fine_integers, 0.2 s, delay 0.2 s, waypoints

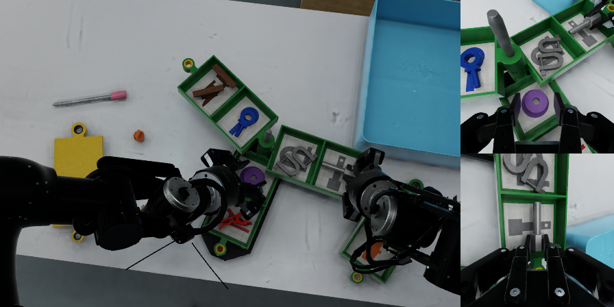R 408 -205 68, 44 10 -89, 89 -22 41, 21. L 383 -19 79, 41 -46 -79, -74 -68 1, 47. Camera 174 -2 1019, 25 3 -97, 11 -99 0
40783,-20536,6805,22191,18194,6044,2079,38311,-1949,7891,25134,-10994,8570,4737

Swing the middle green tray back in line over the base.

40868,-20586,6762,22180,18168,6060,2871,38292,-1950,7888,25057,-11039,8548,4738
